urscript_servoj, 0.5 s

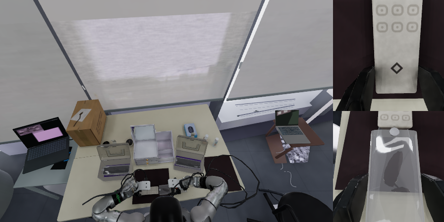R joints -72 -59 105 -13 54 -3 19, 200 -21 20, -3 73 -68, 100 3 -1, 55. L joints -47 80 -58 -36 -16 52 -57, 197 160 26, -2 -19 -98, -100 -1 2, 44. Camera -46 6 1071, 65 -4 -76, -7 -100 0
servoj([-1.2591, -1.0247, 1.8349, -0.2283, 0.9406, -0.0498, 0.3387]) # right
rq_move(78) # right
servoj([-0.8265, 1.3907, -1.0124, -0.6296, -0.2877, 0.9110, -0.9871]) # left
rq_move(115) # left

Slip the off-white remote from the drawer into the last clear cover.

servoj([-1.2715, -1.0222, 1.8284, -0.2375, 0.9493, -0.0279, 0.3134]) # right
rq_move(130) # right
servoj([-0.8685, 1.2320, -1.0231, -0.6843, -0.2979, 1.1183, -0.9529]) # left
rq_move(167) # left
